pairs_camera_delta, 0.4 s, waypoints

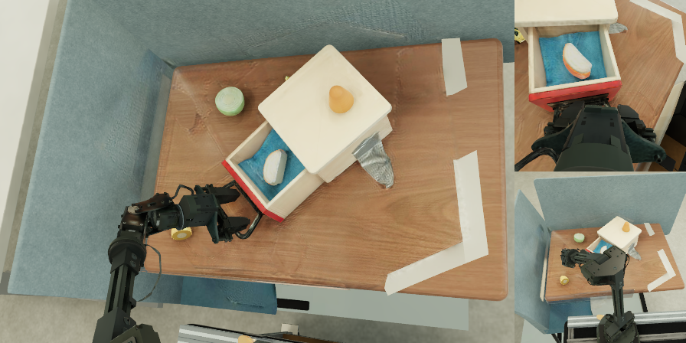R -33 60 776, 82 -8 57, 41 78 -48, 38. Camera 784, -35 -25 -90

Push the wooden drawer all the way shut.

position x=+5 y=+3 z=+10 rotation rx=-0.2 ry=+0.2 rz=-0.4 grip=-1
